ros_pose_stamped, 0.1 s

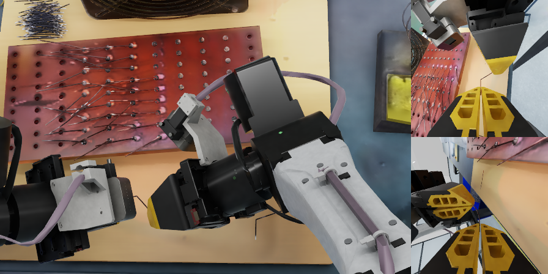R 236 30 89, -25 83 -50, 22 -46 -86, 0. L 251 79 93, 27 -66 -70, -96 -23 -15, 0. Camera 94 -89 864, 29 9 -95, 3 -100 -8
right_pose: {position: {x: 0.2358, y: 0.0302, z: 0.0889}, orientation: {x: -0.851, y: -0.157, z: 0.053, w: 0.498}}
right_gripper: {position: 0.0000}
left_pose: {position: {x: 0.2513, y: 0.0791, z: 0.0933}, orientation: {x: 0.705, y: -0.595, z: 0.342, w: 0.180}}
left_gripper: {position: 0.0000}

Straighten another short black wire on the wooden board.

right_pose: {position: {x: 0.2403, y: 0.0320, z: 0.0979}, orientation: {x: -0.802, y: -0.259, z: 0.040, w: 0.537}}
left_pose: {position: {x: 0.2487, y: 0.0843, z: 0.0927}, orientation: {x: 0.625, y: -0.670, z: 0.371, w: 0.148}}
